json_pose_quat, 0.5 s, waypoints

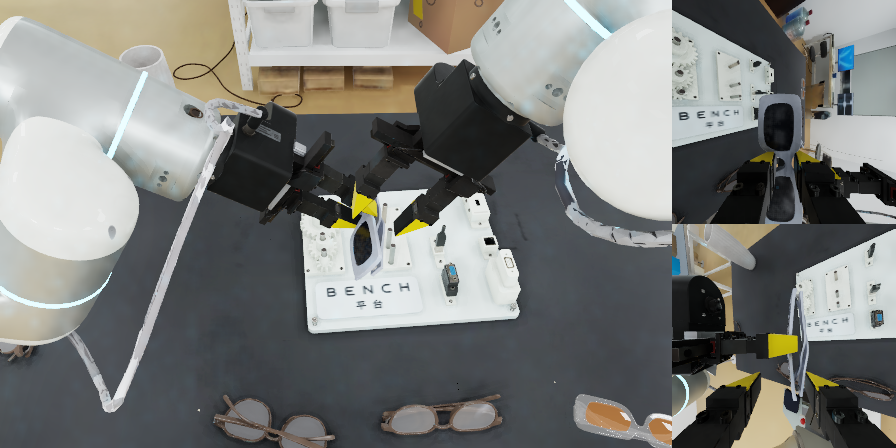R 480 -14 269, -1 53 -85, -2 -85 -53, 48. L 517 3 230, -1 -84 -55, 0 -55 84, 20. Camera 110 35 685, 65 -1 -76, -1 -100 0
{"right": {"position": [0.480, -0.014, 0.269], "rotation": [0.276, -0.961, 0.009, 0.007], "gripper": 0.048}, "left": {"position": [0.517, 0.003, 0.230], "rotation": [0.477, 0.879, 0.000, -0.005], "gripper": 0.020}}

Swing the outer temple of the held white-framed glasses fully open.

{"right": {"position": [0.477, 0.003, 0.240], "rotation": [0.274, -0.962, 0.010, 0.010], "gripper": 0.047}, "left": {"gripper": 0.000}}
